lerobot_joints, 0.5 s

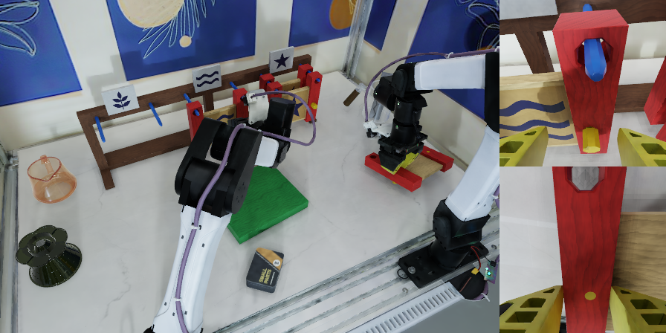R joints -8 92 61 -69 3 -16, 224 -349 61, -19 -2 -98, 16 -99 -1, 33. L joints -46 130 89 17 -46 -12, 496 -39 116, 96 4 -29, 2 -100 -9, 51. Camera -200 257 693, 65 -29 -70, -41 -91 0
{"right_j1.pos": -8.0, "right_j2.pos": 92.3, "right_j3.pos": 60.8, "right_j4.pos": -68.5, "right_j5.pos": 3.4, "right_j6.pos": -16.5, "right_grip.pos": 35, "left_j1.pos": -46.4, "left_j2.pos": 130.4, "left_j3.pos": 89.0, "left_j4.pos": 17.4, "left_j5.pos": -46.4, "left_j6.pos": -12.2, "left_grip.pos": 55}

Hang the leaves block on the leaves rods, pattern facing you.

{"right_j1.pos": -4.7, "right_j2.pos": 87.8, "right_j3.pos": 68.6, "right_j4.pos": -77.6, "right_j5.pos": -5.3, "right_j6.pos": -27.4, "right_grip.pos": 0, "left_j1.pos": -46.6, "left_j2.pos": 113.8, "left_j3.pos": 69.1, "left_j4.pos": 26.0, "left_j5.pos": -34.1, "left_j6.pos": -9.3, "left_grip.pos": 62}
